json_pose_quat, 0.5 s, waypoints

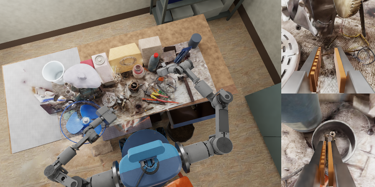R 623 -303 69, 45 15 -88, 18 -98 -8, 2. L 430 130 30, 41 -73 -55, -87 -49 -1, 15. Camera 175 3 1348, 23 -7 -97, -28 -96 0
{"right": {"position": [0.623, -0.303, 0.069], "rotation": [0.060, -0.966, -0.079, -0.237], "gripper": 0.002}, "left": {"position": [0.430, 0.130, 0.030], "rotation": [0.235, 0.758, -0.447, 0.413], "gripper": 0.015}}

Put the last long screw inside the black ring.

{"right": {"position": [0.624, -0.306, 0.069], "rotation": [0.062, -0.966, -0.080, -0.237], "gripper": 0.000}, "left": {"position": [0.434, 0.131, 0.028], "rotation": [0.283, 0.714, -0.481, 0.423], "gripper": 0.014}}
